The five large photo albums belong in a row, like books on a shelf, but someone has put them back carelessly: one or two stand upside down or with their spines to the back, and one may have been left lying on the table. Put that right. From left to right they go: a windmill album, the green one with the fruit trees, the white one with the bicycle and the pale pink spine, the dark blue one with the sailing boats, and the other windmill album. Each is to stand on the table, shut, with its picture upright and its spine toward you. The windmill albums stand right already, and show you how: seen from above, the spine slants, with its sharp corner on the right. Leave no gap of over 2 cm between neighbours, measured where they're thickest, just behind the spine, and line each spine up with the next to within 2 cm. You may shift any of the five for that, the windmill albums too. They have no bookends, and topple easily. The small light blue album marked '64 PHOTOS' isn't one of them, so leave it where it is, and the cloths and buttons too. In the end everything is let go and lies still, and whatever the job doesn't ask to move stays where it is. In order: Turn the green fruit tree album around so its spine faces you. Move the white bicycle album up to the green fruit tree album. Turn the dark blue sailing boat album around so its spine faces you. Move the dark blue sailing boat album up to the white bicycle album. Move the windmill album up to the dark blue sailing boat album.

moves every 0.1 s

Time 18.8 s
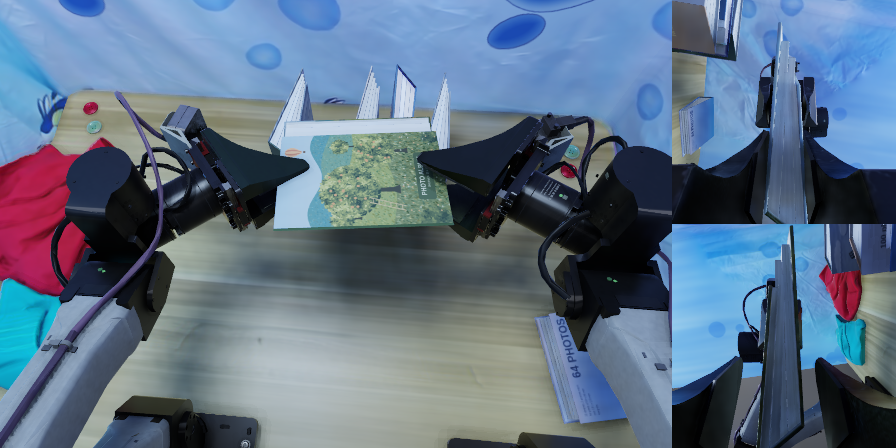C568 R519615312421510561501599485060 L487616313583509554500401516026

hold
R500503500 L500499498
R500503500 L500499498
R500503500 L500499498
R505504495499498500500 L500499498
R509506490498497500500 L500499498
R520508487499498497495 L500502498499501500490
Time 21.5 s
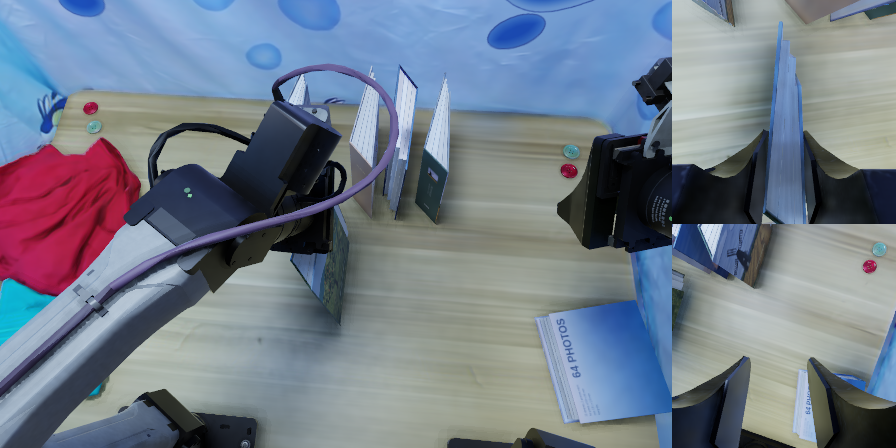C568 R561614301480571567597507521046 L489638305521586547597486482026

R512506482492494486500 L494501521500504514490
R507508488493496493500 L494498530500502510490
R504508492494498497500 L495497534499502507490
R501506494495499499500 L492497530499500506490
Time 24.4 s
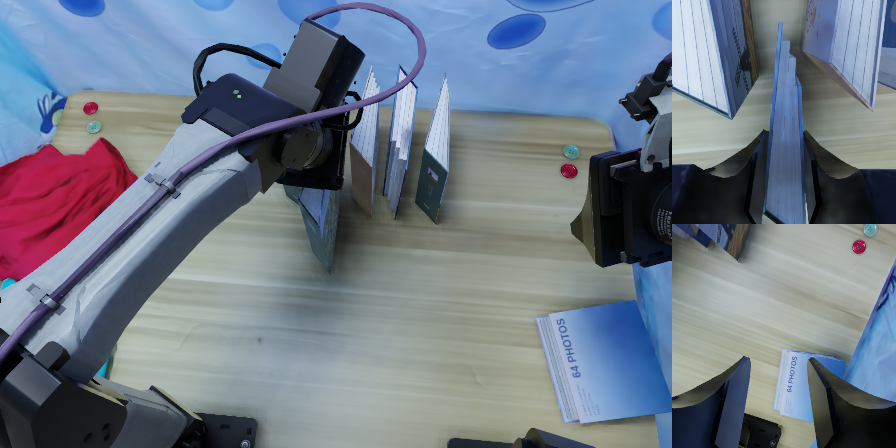C568 R563616298483577561597501526046 L490638325511588547598496483026

L503499536
L503500536
L503501535
L504502534
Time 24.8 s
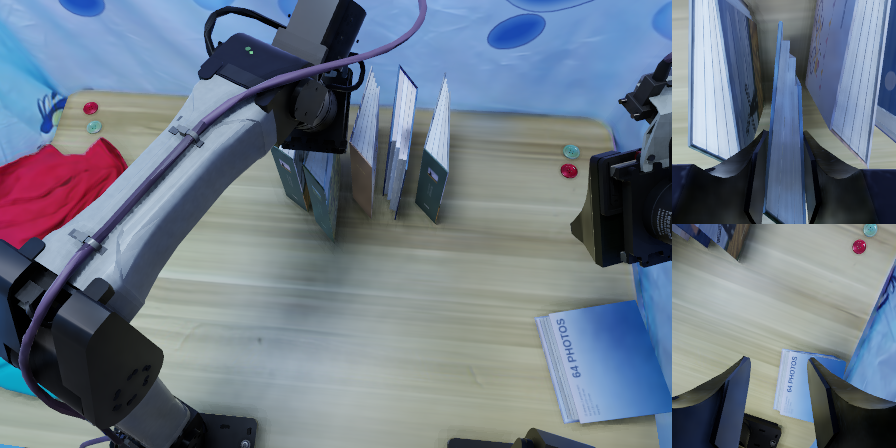C568 R563616298483577561597501526046 L491638338510586549599497485026

L504502532
L505503529499502499490
L506504523
L507505519
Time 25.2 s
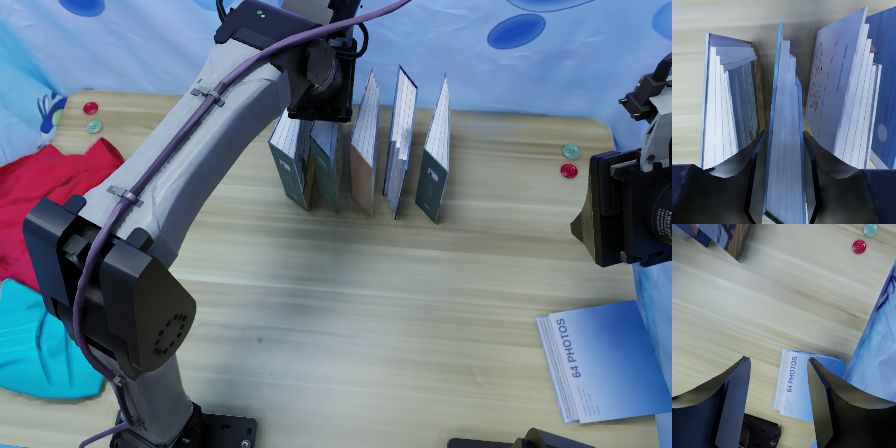C568 R563616298483577561597501526046 L493638348509586551599498485026

L507505512
L505504507498502499490
L502503502
L501502500
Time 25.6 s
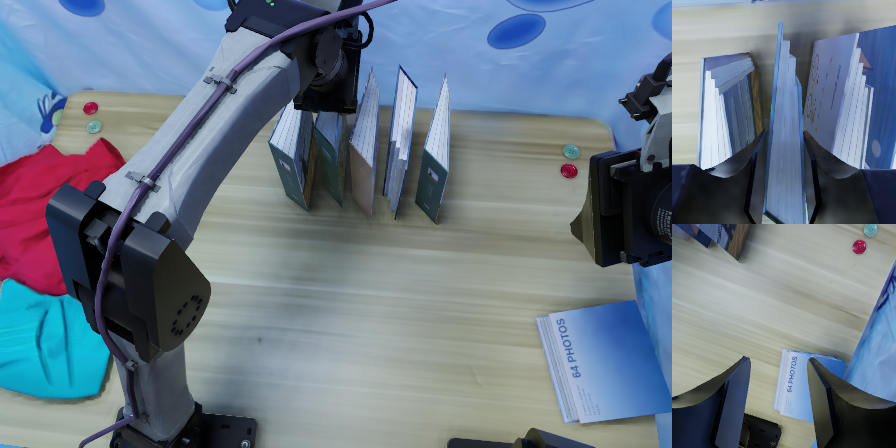C568 R563616298483577561597501526046 L494639351509586550599498485026

L501502500
L501503500
L501504500
L501504499
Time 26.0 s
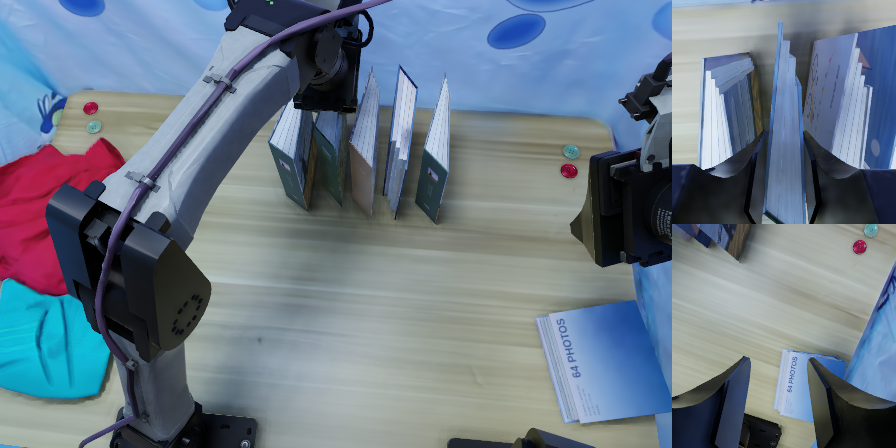C568 R563616298483577561597501526046 L494639351510586550599498485026

L501504500
L501502499
L501502499
hold
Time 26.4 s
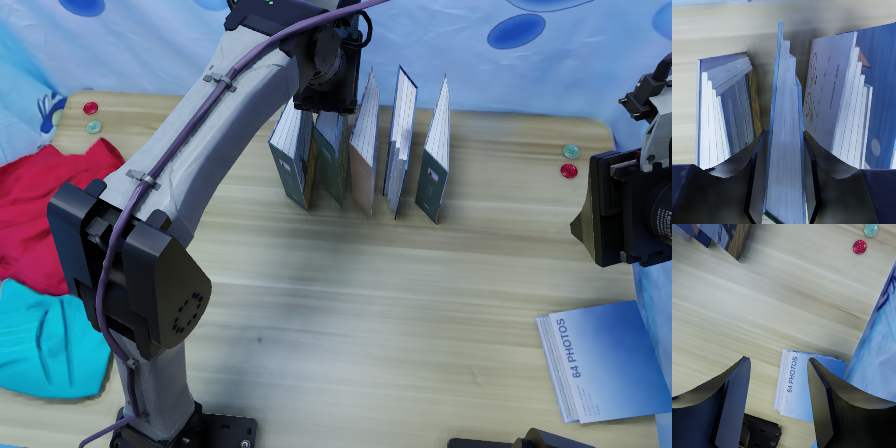C568 R563616298483577561597501526046 L495639351511586549599497484026

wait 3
L500503500
L500504500
L500507499
L500509499501499500490
L500511498
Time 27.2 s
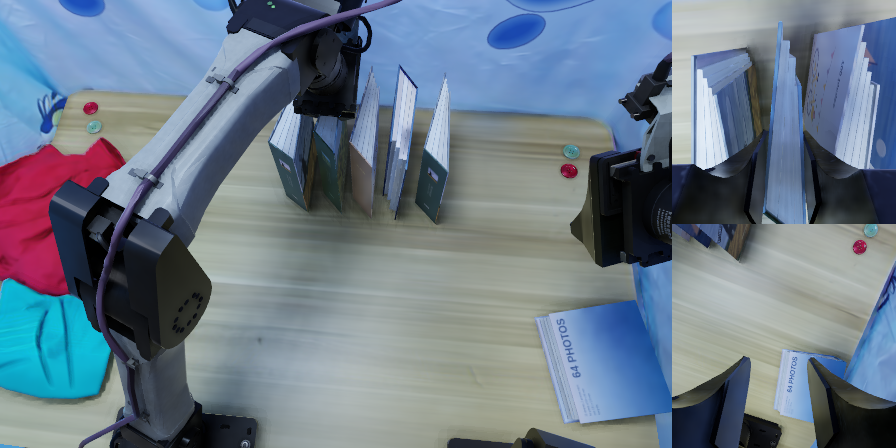C568 R563616298483577561597501526046 L494643349510588546599498484026

L502508500
L503501503504499498490
L503501503504499498490
L502500502504499498490
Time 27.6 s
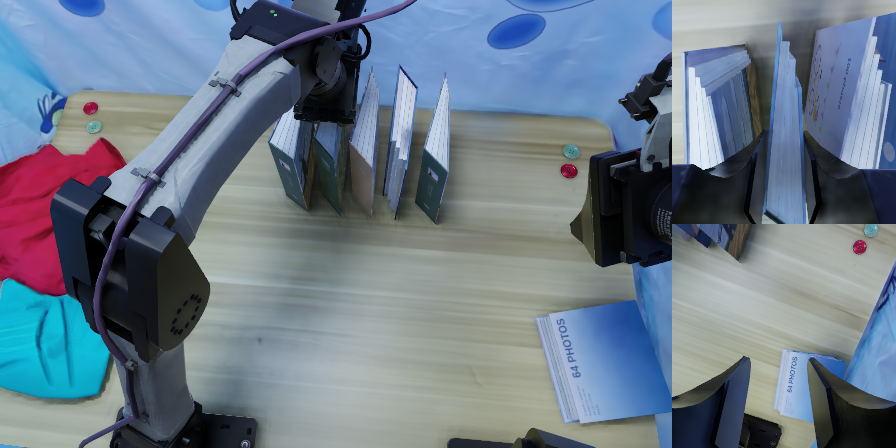C568 R563616298483577561597501526046 L494644349510588547599497484026

L502500502504499498490
L502500503504499499490
L503500503503499499490
L503500503503499499514
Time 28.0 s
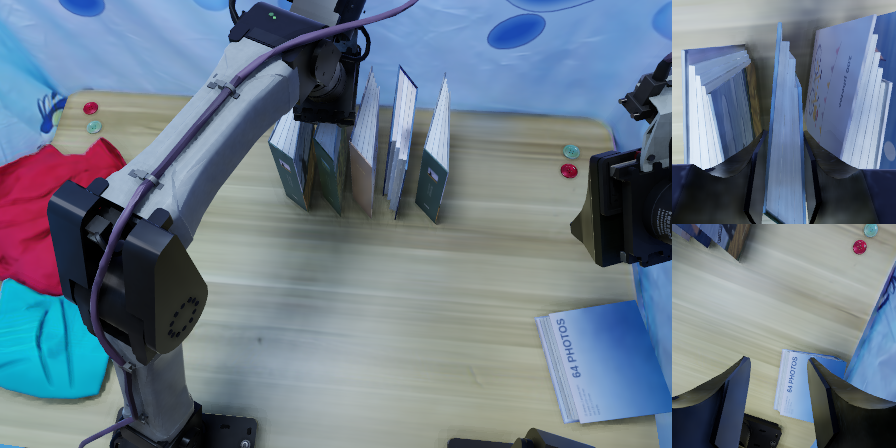C568 R563616298483577561597501526046 L494644349511588547599497484027

L503500503503499499511
L503500503503499499510
L501497501
L500495499
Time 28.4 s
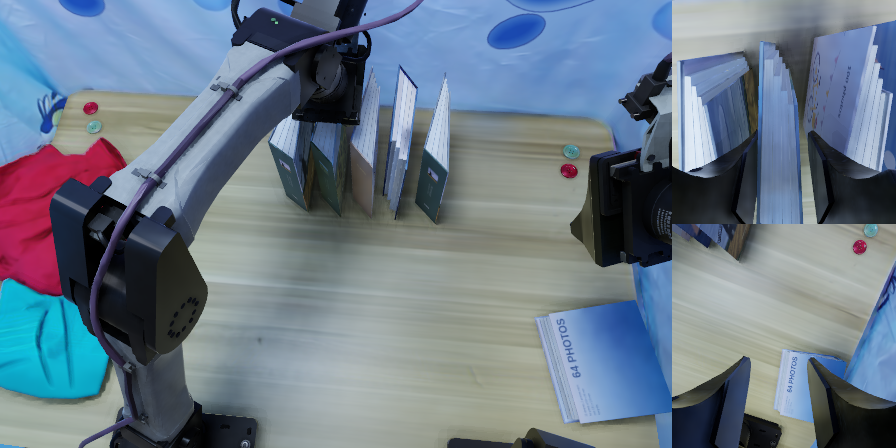C568 R563616298483577561597501526046 L495645351511586549599496484037

L499495498
L497494496
L496492494498499501500
L495485492
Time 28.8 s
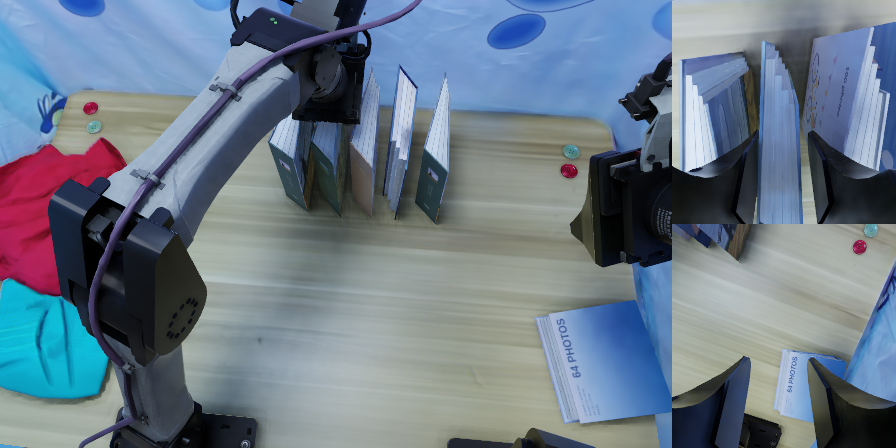C568 R563616298483577561597501526046 L495644351512586549599496484037

L494479490497499502500
L494470487
L493466484
L492467480498500502500
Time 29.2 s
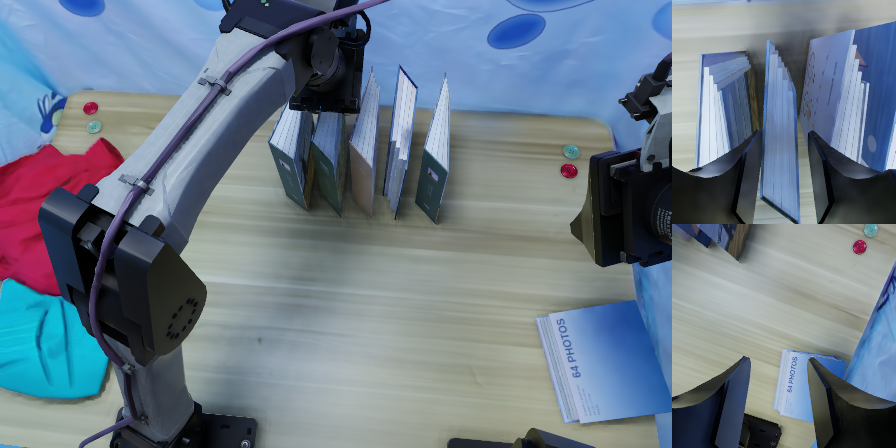C568 R563616298483577561597501526046 L494637350512586550599495485037

L492468476498501502500
L491472477497502502505
L490477480497503502505
L482488482495505504510
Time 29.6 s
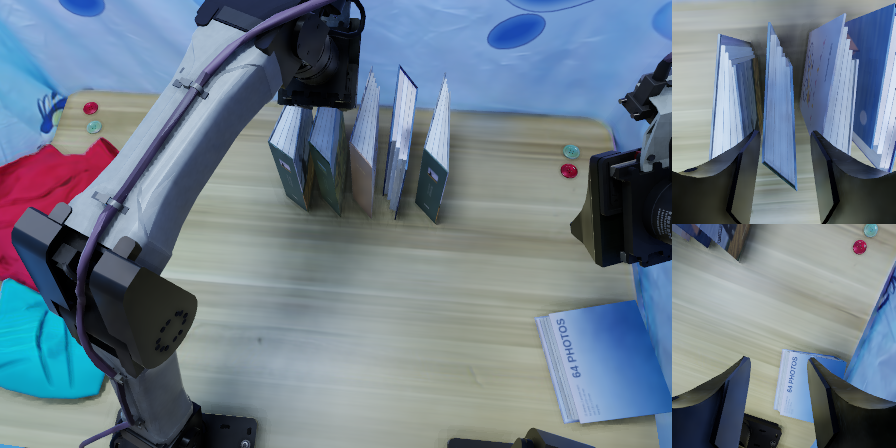C568 R563616298483577561597501526046 L493630346512585551599495485043

L474497482492507505508
L467502482491509506510
L460506482489509506505
L466510486489507505500
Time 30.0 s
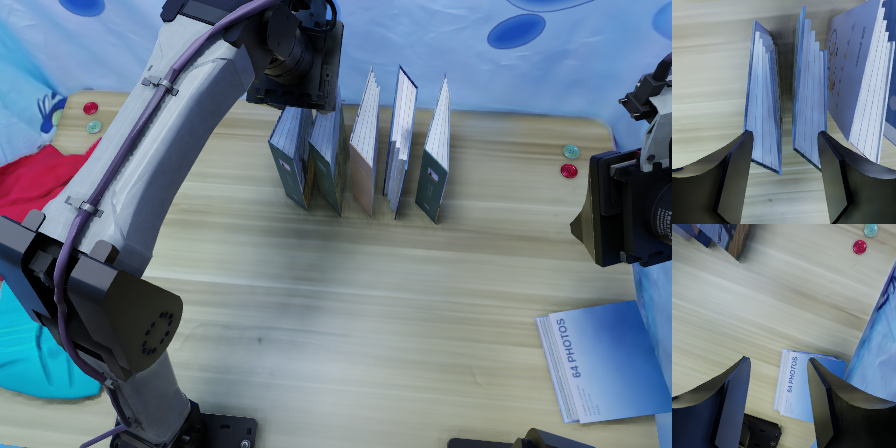C568 R563616298483577561597501526046 L484629345510587547598498482053

L474512489490507504500
L487514495491506503500
L495517499492505502500
L499518500492504502500
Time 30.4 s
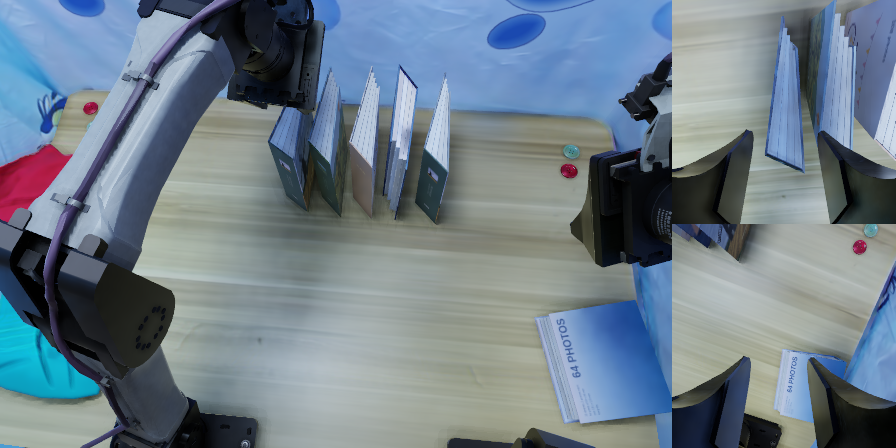C568 R563616298483577561597501526046 L479630346510588546598499480053

L500519501492503502500
L500517501493503502500
L499513500494503501500
L499510499494503501500
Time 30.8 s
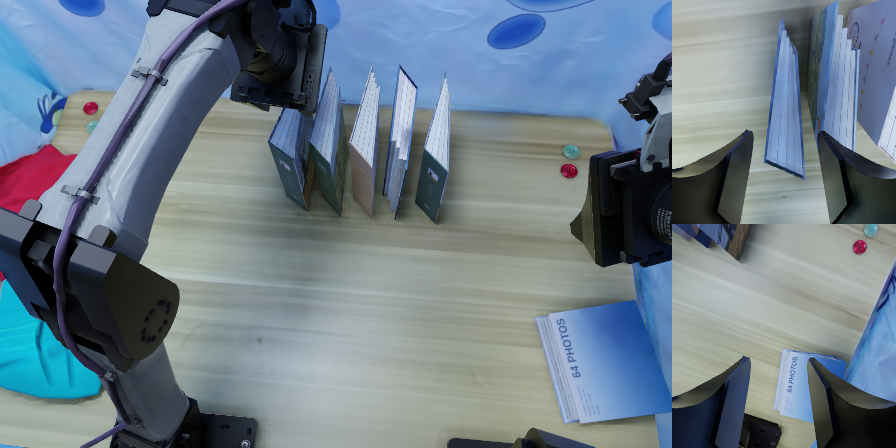C568 R563616298483577561597501526046 L480632347509589544598500480053

L499510499494503501500
L499510499494503501500
L499511498494503501500
L498512496494502501500
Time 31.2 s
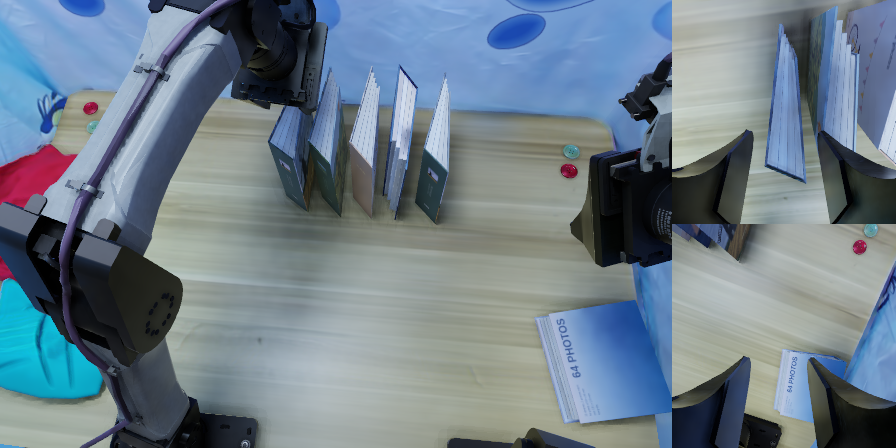C568 R563616298483577561597501526046 L480633348510590543598499479053

L498508495495502501500
L499503496497501501500
L500500498
hold
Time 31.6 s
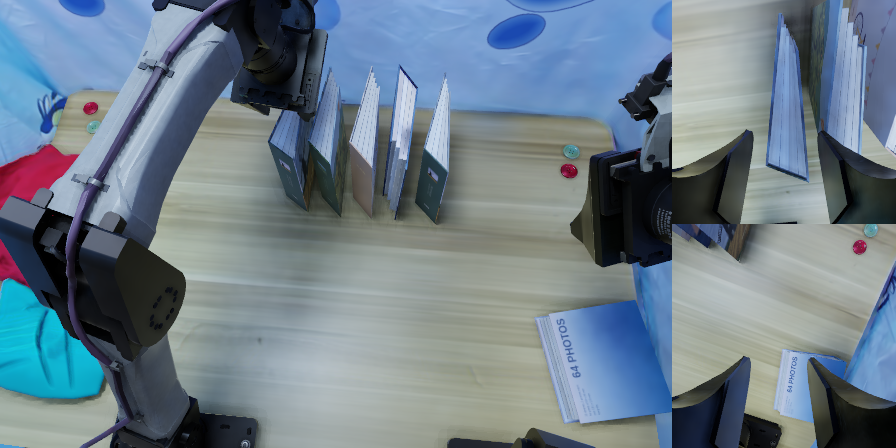C568 R563616298483577561597501526046 L479634347510591540597499477053

hold
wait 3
L500498496
L499494492499499500500
L500489487
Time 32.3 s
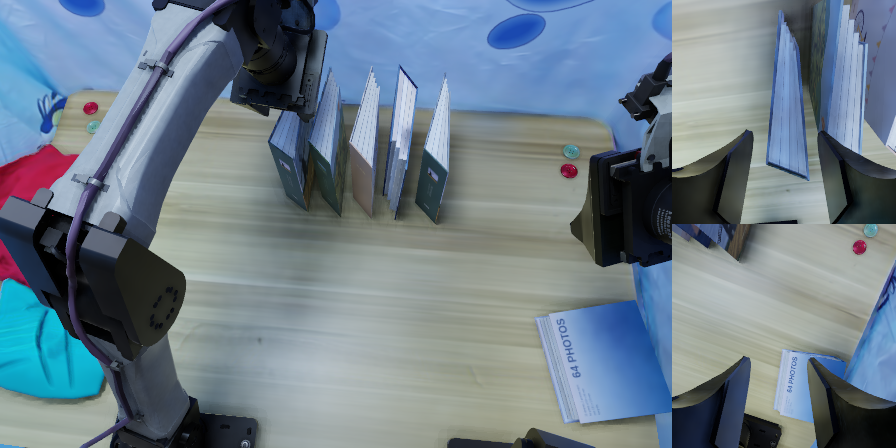C568 R563616298483577561597501526046 L479634346509592538597500477053

L501482482500498500500
L510480483501497500500
L517478484503496499500
L528480486504495499500
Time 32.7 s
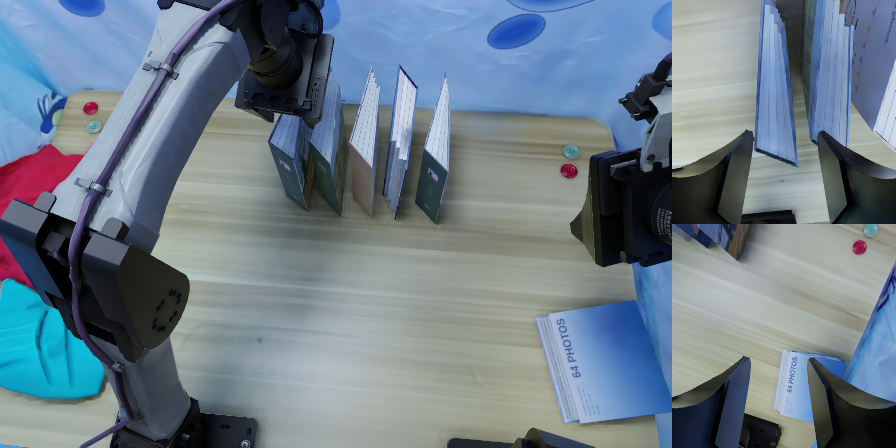C568 R563616298483577561597501526046 L483633342510593536597498478053

L532486488504494500500
L532491490503493500495
L531497492502493501495
L530505494500493502500
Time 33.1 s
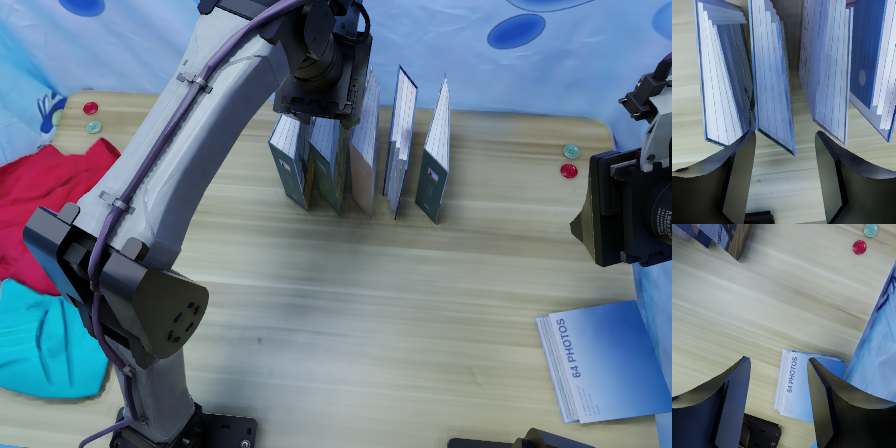C568 R563616298483577561597501526046 L495629339512591539598496479049

L530508494500494503500
L525508499500495503500
L520507503501496502500
L510507510502496502500
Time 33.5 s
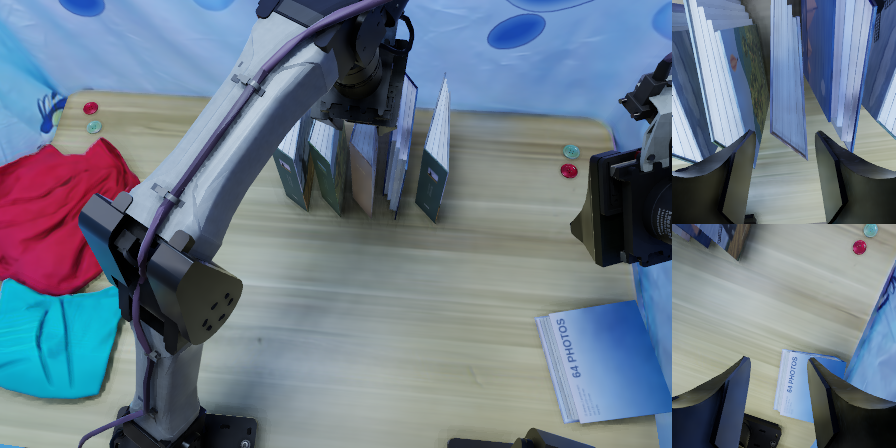C568 R563616298483577561597501526046 L504632339512592538598496479049

L504509513502496503500
L501507512502496503500
L499505511502497502500
L497502506502497502500
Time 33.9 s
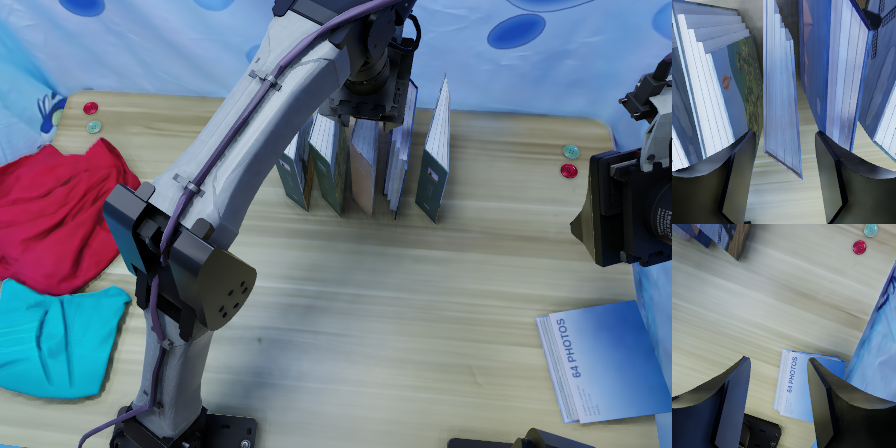C568 R563616298483577561597501526046 L506634342511592538598497480049

L497500504502497502500
L498499503502497502500
L497499503502497502500
L497501503502497502500
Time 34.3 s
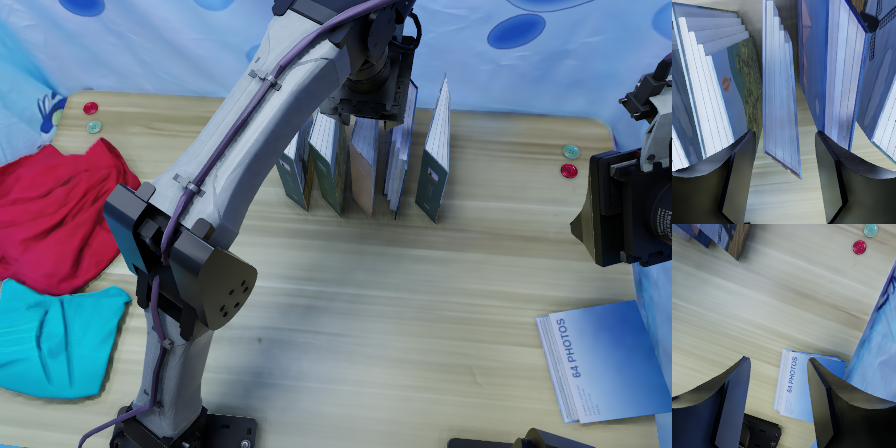C568 R563616298483577561597501526046 L506634342511592539598497480049

L497502502501497503500
L497502502501498502500
L497502501
L498501501
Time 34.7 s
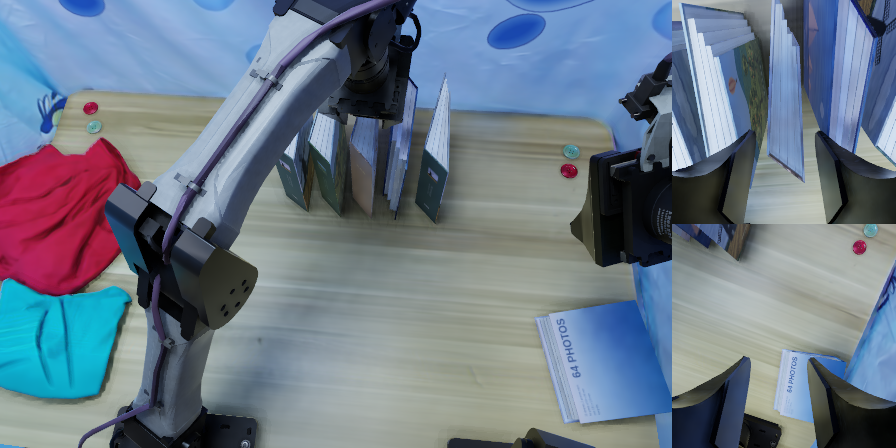C568 R563616298483577561597501526046 L505634343509591540598498482049

hold
hold
hold
hold
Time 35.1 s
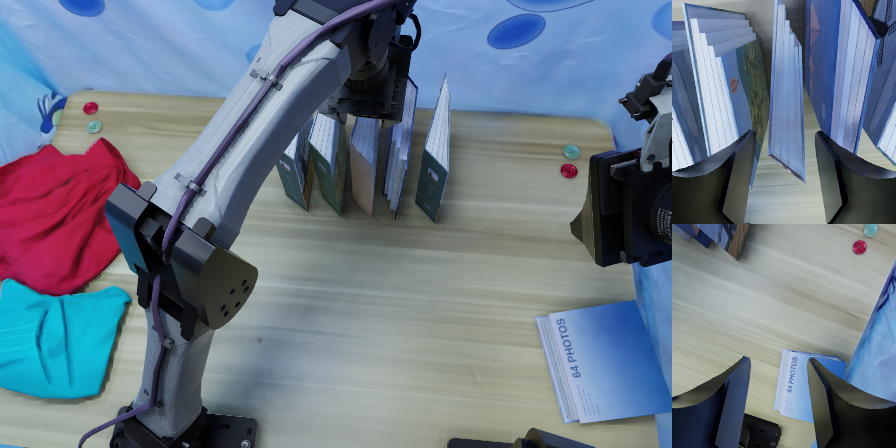C568 R563616298483577561597501526046 L505634343508591540598499482049

L500502500
L501503501
L503505505
L505505510503501498500
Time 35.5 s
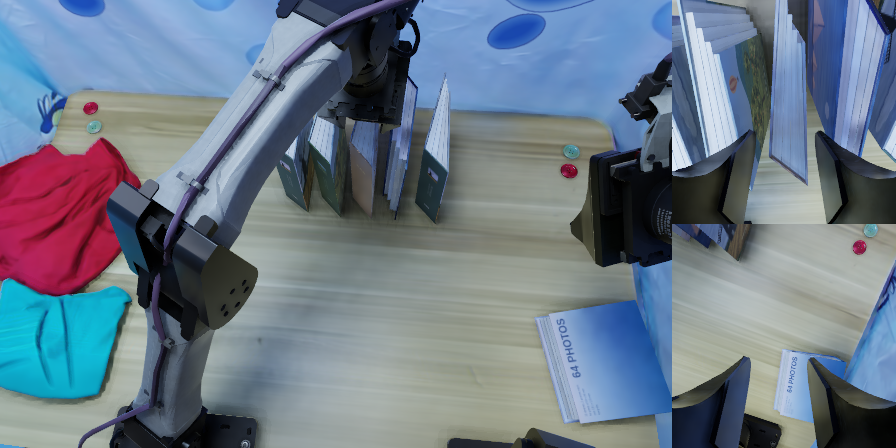C568 R563616298483577561597501526046 L505636342507592538598500482049

L506508511503501497500
L506511511503501498500
L506510510503501497500
L506507511504501497500
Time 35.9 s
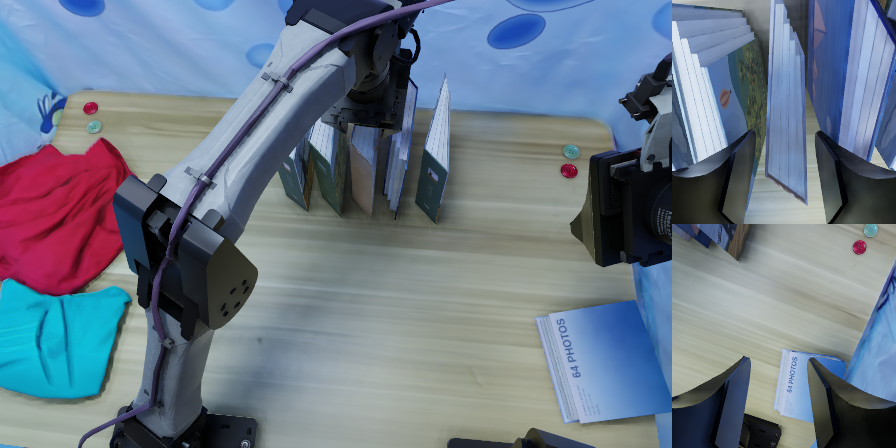C568 R563616298483577561597501526046 L506641343507592538598500482049

L504508508503501498500
L503506506503501498500
L503503505503501498500
L503499506504501497500
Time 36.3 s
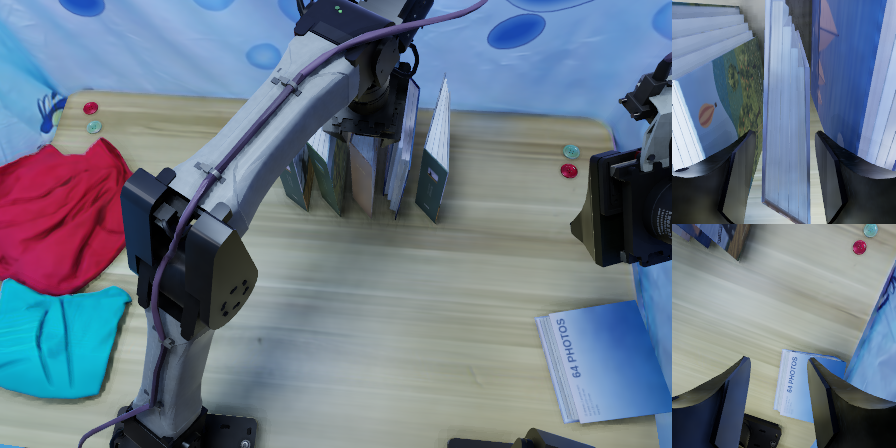C568 R563616298483577561597501526046 L505647343506593536598501482049

L504492506505501496489
L504490506505501496489
L503486506505501496493
L503484506505501496500
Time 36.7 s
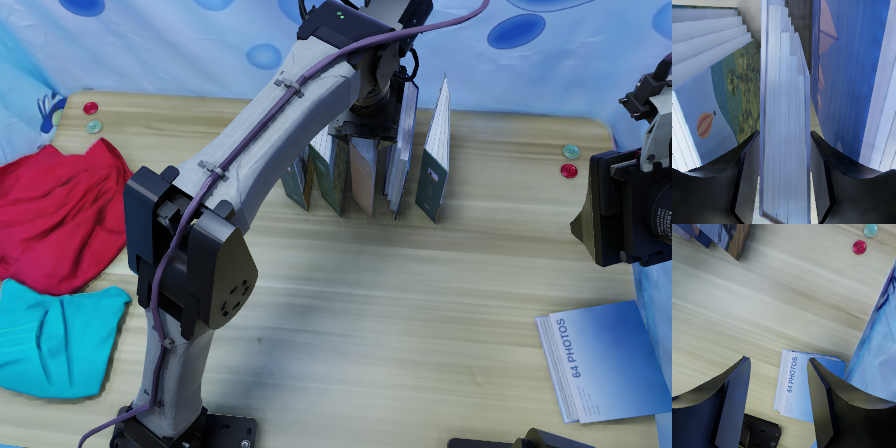C568 R563616298483577561597501526046 L506649343506593536598501482038

L503484505505501497500
L503484505505501497500
L503485504504501497461
L502485504504501497461
